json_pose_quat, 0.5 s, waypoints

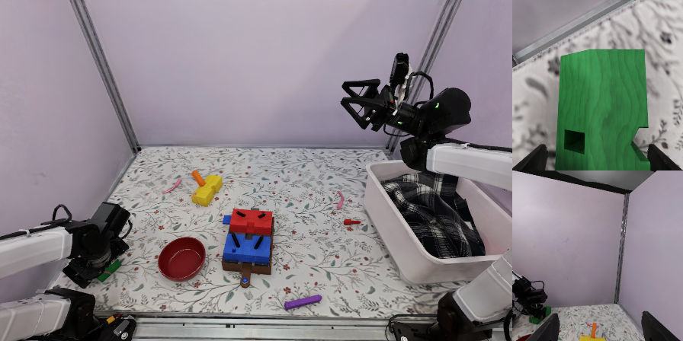R 355 -186 430, 22 93 30, 96 -26 10, 72. L 171 451 27, 28 44 -85, 86 -51 2, 86. Camera -172 9 649, 77 2 -64, 2 -100 -1
{"right": {"position": [0.355, -0.186, 0.430], "rotation": [0.467, -0.443, -0.390, -0.658], "gripper": 0.072}, "left": {"position": [0.171, 0.451, 0.027], "rotation": [0.127, -0.834, -0.478, -0.243], "gripper": 0.086}}

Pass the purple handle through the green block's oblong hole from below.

{"right": {"gripper": 0.073}, "left": {"position": [0.172, 0.447, 0.024], "rotation": [0.117, -0.838, -0.478, -0.236]}}
